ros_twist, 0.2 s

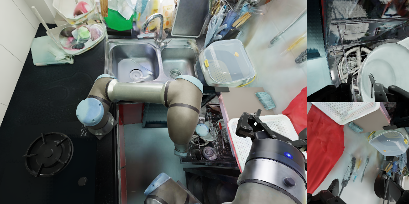R 290 -182 1081, 94 -4 -33, -7 94 -32, 87. L 500 -194 305, 42 -13 -90, 47 -82 34, 30. Camera -2 2 1373, 35 19 -92, 68 -73 10

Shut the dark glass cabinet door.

right_twist: {linear: {x: 0.000, y: 0.000, z: 0.000}, angular: {x: 0.00, y: 0.00, z: 0.00}}
right_gripper: {position: 0.088}
left_twist: {linear: {x: -0.014, y: 0.007, z: 0.026}, angular: {x: 0.00, y: 0.00, z: 0.00}}
left_gripper: {position: 0.030}
